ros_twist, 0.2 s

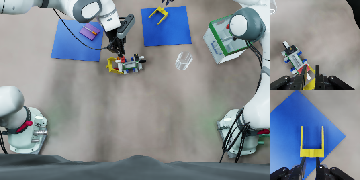R 658 -169 105, -18 16 -97, 65 76 0, 23. L 295 61 196, -42 -25 -87, -86 42 30, 21. Camera -172 1 1146, 29 0 -96, 1 -100 1

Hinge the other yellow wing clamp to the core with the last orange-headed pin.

right_twist: {linear: {x: 0.000, y: 0.000, z: 0.000}, angular: {x: 0.00, y: 0.00, z: 0.00}}
right_gripper: {position: 0.024}
left_twist: {linear: {x: 0.007, y: -0.036, z: -0.001}, angular: {x: -0.02, y: -0.34, z: -0.60}}
left_gripper: {position: 0.021}
